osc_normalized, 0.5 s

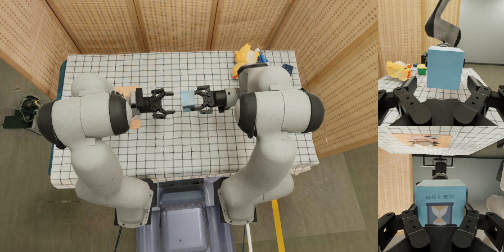R 399 -35 206, -7 100 -3, -100 -8 -3, 63. L 395 51 201, 8 -100 0, -99 -8 6, 85. Camera -47 2 1170, 32 -2 -95, -2 -100 1

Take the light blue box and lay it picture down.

[0.001, 0.001, 0.002, -0.004, -0.002, -0.001, 0.45, 0.001, 0.004, 0.001, -0.003, -0.004, -0.006, -1.00]
